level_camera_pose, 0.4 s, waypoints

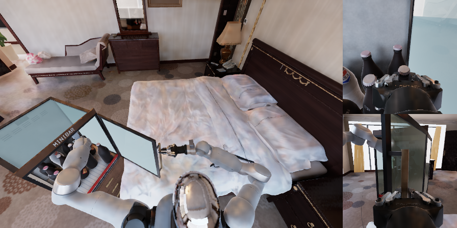R -72 841 455, -99 14 -1, -1 0 100, 17. L -776 959 639, -61 56 56, 67 1 74, 24. Camera 1261, 1 72 70, 100 -1 0
R482710364401514499499500600017 L306740410439556556567501574024

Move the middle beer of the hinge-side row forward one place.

R483710365401514500500500600000 L306737411438554557567500574000
